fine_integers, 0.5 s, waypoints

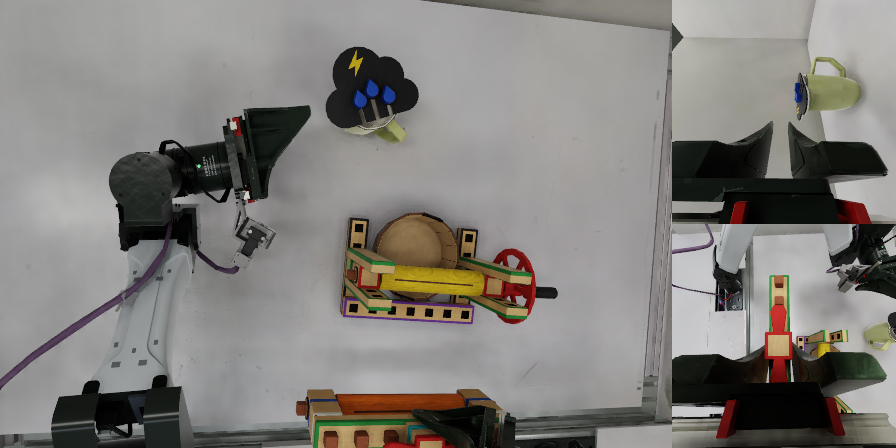R 205 35 276, 2 84 -54, 100 -3 -1, 31. L 543 168 166, 21 -98 0, 1 0 -100, 21. Camera 449 208 702, -5 -17 -98, 4 -99 16
20462,3478,27610,-16463,-15899,-8948,3130,54276,16815,16627,-2073,21086,-21019,2145

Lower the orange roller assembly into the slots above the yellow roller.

26863,-424,30631,-16432,-16010,-8851,1924,54278,16831,16649,-2066,21081,-21023,2200
